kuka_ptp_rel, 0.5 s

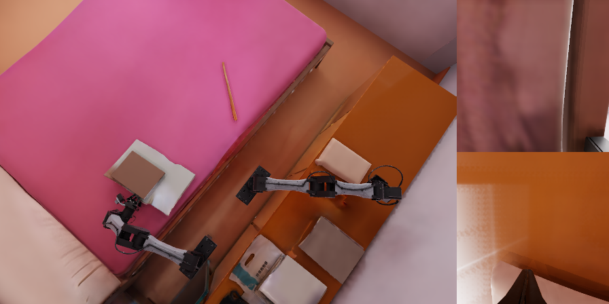R joints -146 158 148 -52 -23 41, -482 -632 395, -14 -56 -81, -2 82 -57, 0. L joints 17 180 137 -80 79 35, 471 196 265, 17 -97 -17, 2 -17 99, 52. Camera 56 -87 1728, 12 -15 -98, -79 -62 0

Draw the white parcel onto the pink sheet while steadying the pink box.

L: PTP_REL {A1 0.00, A2 0.10, A3 0.42, A4 -0.36, A5 0.01, A6 -0.02}
L: GRIP(13.8)
